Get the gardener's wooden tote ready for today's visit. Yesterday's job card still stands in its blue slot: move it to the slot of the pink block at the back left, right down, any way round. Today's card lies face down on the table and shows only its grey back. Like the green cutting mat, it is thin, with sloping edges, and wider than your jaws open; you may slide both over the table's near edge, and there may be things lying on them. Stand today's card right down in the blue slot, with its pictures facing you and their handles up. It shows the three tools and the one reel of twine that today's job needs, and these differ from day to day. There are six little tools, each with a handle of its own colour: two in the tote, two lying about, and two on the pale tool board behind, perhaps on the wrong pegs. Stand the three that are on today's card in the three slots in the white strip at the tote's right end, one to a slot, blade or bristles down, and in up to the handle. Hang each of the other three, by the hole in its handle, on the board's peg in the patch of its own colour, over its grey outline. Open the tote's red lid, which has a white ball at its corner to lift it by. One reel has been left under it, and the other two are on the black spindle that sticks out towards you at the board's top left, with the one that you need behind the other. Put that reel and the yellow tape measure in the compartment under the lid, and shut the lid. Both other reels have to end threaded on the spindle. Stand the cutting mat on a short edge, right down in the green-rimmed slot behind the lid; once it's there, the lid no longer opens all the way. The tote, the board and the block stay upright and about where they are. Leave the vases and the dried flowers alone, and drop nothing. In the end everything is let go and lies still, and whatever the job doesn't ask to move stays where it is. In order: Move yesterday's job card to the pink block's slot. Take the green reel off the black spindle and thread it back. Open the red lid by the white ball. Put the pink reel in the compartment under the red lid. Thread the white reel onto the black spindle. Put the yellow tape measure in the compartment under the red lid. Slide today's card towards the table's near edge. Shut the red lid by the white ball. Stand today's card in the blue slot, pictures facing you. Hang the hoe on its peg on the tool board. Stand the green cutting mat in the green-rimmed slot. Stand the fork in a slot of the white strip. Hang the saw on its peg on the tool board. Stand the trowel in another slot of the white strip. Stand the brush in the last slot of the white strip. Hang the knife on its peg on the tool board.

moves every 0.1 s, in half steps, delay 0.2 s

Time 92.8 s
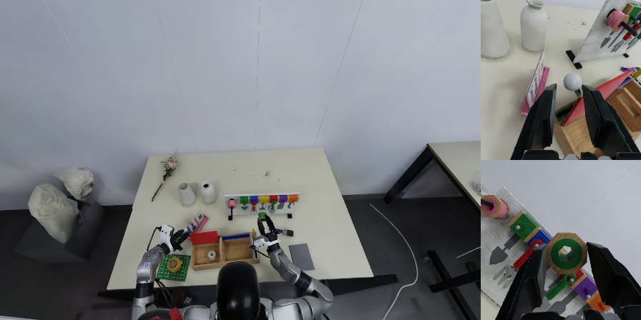C550 R516713349466472589570429504037e567729281 L434728342550540577586472458033e415715264

L500482506508500501500
L499486504
L499490502
L488484480
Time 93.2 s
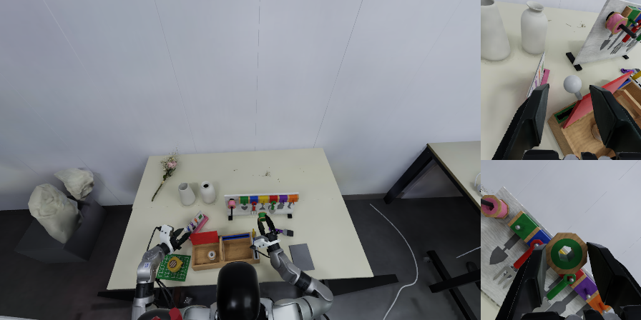C550 R516713349466472589570429504037e567729281 L434727342550538578587473458041e415716263

L477472459
L490462475506500513500
L514452508515498523500
L537460527517498532517
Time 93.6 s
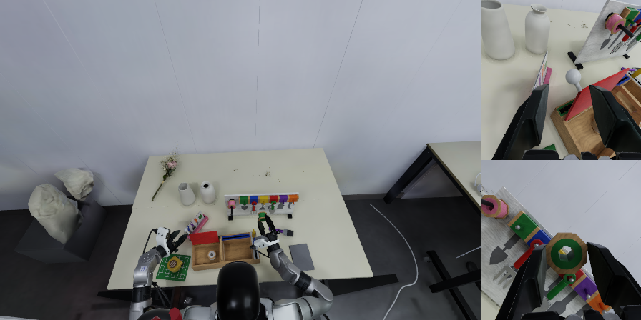C550 R516713349466472589570429504037e567729281 L431724339548538579588475458041e415714261

L545476528517496534517
L551492522515496538509
L555498519515496538500
L557504513515498540500
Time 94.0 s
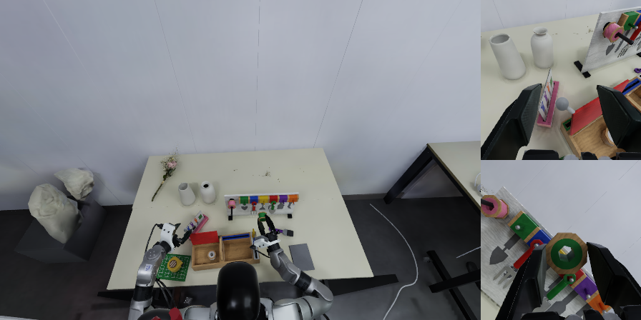C550 R516713349466472589570429504037e567729281 L436717343539537584591498458057e414711263

L558508512515498538500
L557514507515498538500
L556518505515498538500
L555524502515498540500
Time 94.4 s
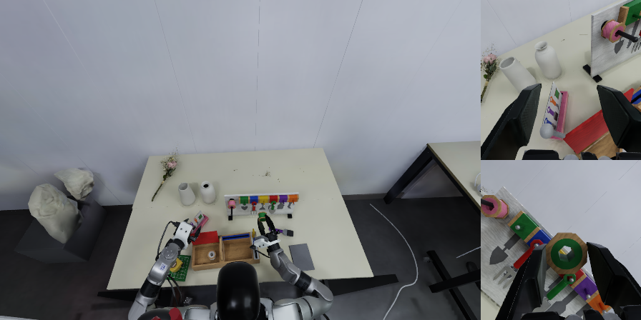C550 R516713349466472589570429504037e567729281 L446714346529535589588526461058e415709267

L553526501514498542500
L547536501511498543500
L545542500511498543500
L540540503513498544500
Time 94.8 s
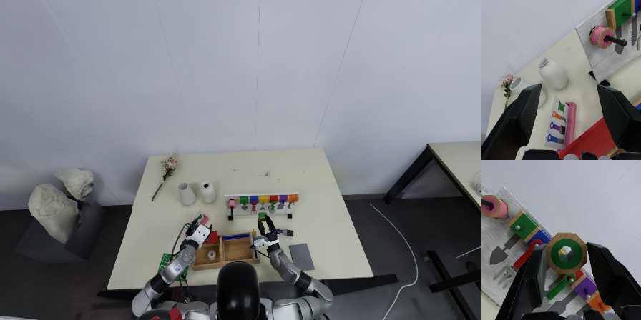C550 R516713349466472589570429504037e567729281 L458714346522528593579551466058e416708274

L540534503515498544500
L537530504517500545500
L537530504519502546500
L534526507521502547500
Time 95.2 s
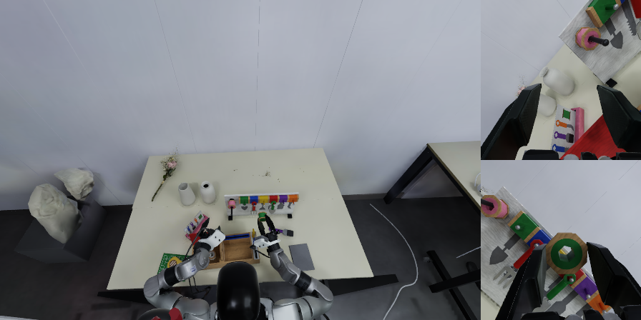C550 R516713349466472589570429504037e567729281 L467717347518522596565571472058e421712285

L535520509521504545500
L535518509521506545500e534488541
L534518511521506545500e530480538
L532524512519506544500
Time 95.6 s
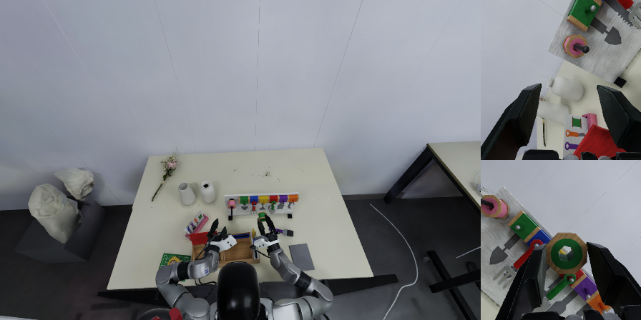C550 R516713349466472589570429504037e567729281 L474720348516514598544587480058e428714294

L532528512518508543500
L528520515520510542500
L530514516522512543500
L521512528517510534500
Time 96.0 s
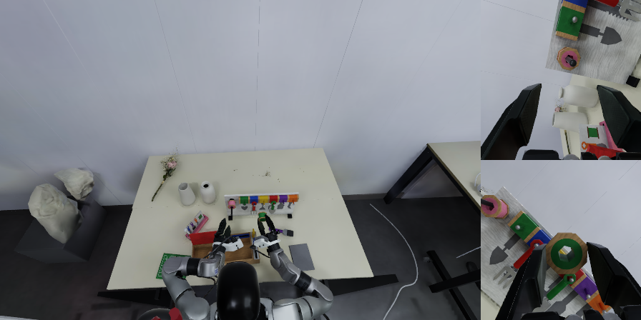C550 R516713349466472589570429504037e567729281 L479723350518507598521597489058e433711300

L515512538512508524500
L507508554506504513500
L504506562504502506500e513474510
L505502560
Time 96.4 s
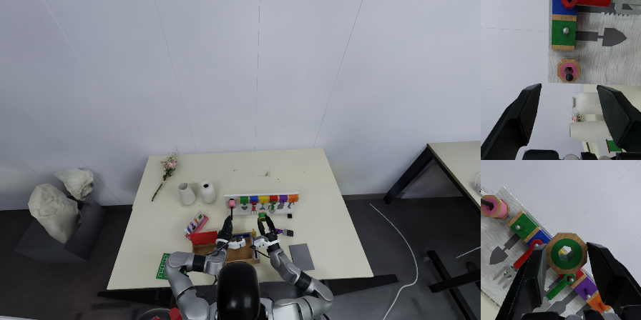C550 R516713349466472589570429504037e567729281 L482725355522502597503600497058e436707303

L503502553
L503500542
L504496527
L507494522
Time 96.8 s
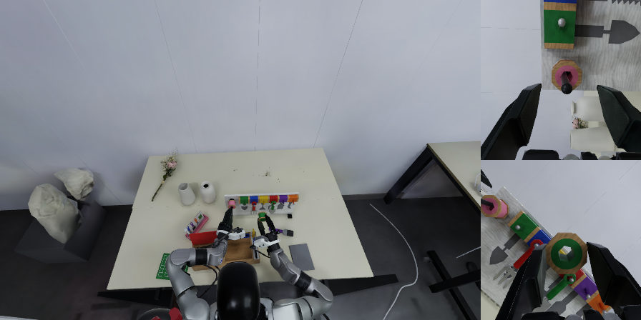C550 R516713349466472589570429504037e567729281 L482726364522503597502600497058e438704304

L507492522505502504500
L508490523505502504500
L507490522505502504500
L505490519
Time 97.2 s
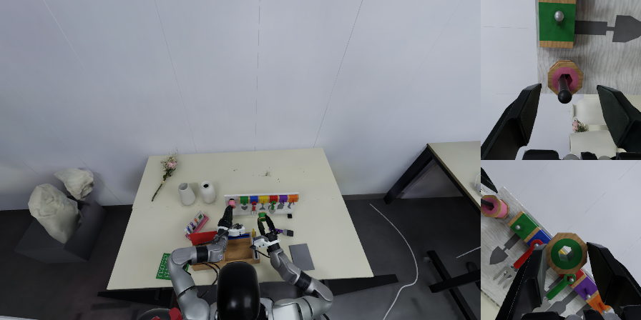C550 R516713349466472589570429504037e567729281 L482727368522503597502600496058e439704304

L505490519
L507490520506502502500
L508490514506502502500
L508490507506502502500
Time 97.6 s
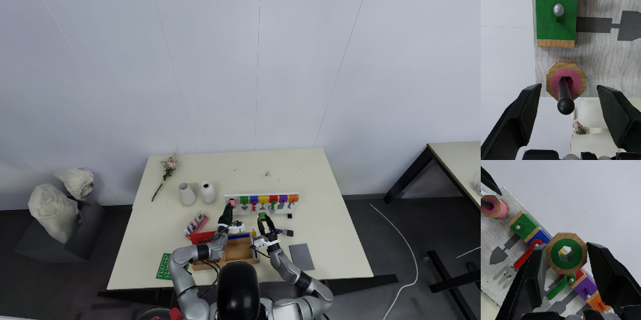C550 R516713349466472589570429504037e567729281 L481727371522503597502600496058e439703305

L506490502
L506492502
L506492502
L506490502
L504492501
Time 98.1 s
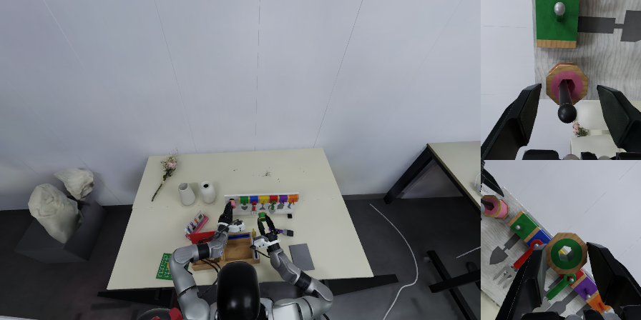C550 R516713349466472589570429504037e567729281 L482727372522503597502600497058e440704305

L504494501
hold
hold
hold
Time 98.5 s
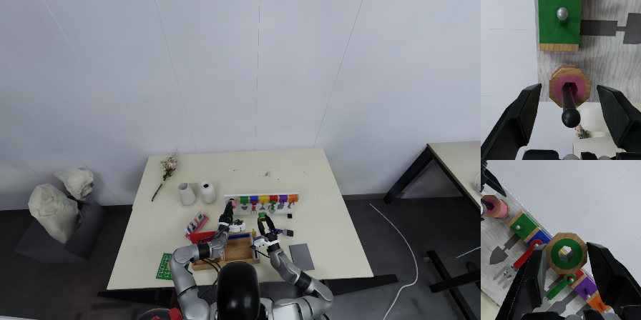C550 R516713349466472589570429504037e567729281 L482726372523502597501600498058e440703305

hold
hold
L500500500500502500460
L500500500500500500460
L500500500500500500460
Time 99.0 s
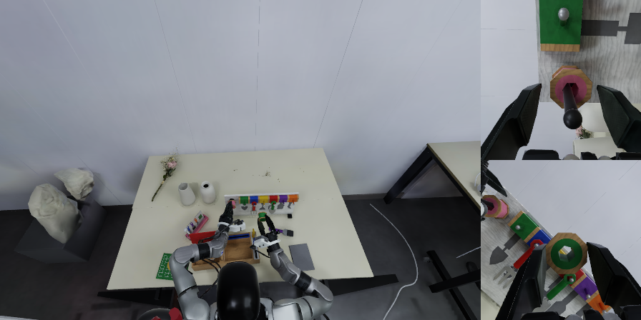C550 R516713349466472589570429504037e567729281 L482726372523501597501600498051e440703306

L497502501497500501464
L497502501498500499464
L498502499498500499464
L500498496
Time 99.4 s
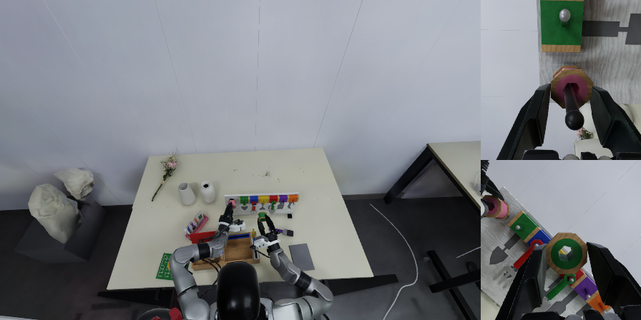C550 R516713349466472589570429504037e567729281 L483725373523501597501600499037e440703305

L500496494
L500496489
L501494486
L502494479
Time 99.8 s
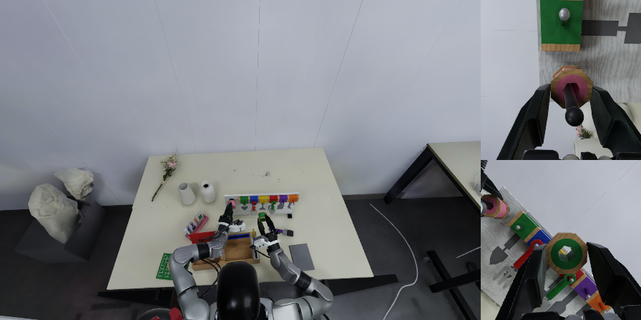C550 R516713349466472589570429504037e567729281 L482725372524502597501600498037e440703305

L502494477
L502496484
L499498485
L499500485
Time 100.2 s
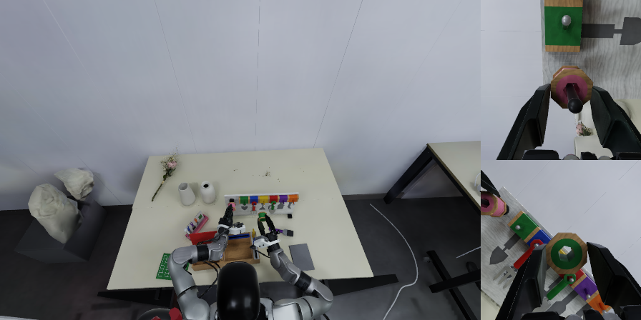C550 R516713349466472589570429504037e567729281 L483725369524502597501600498037e439703305

L500500483
L500504483
L498504482
L499504480
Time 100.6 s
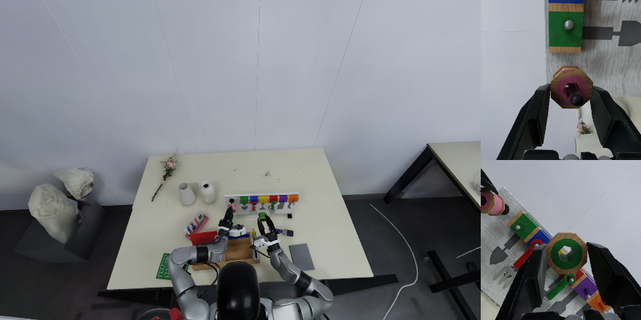C550 R516713349466472589570429504037e567729281 L483724366524501597501600499037e439702305

L499504487
L498504493
L499502497
L499504497
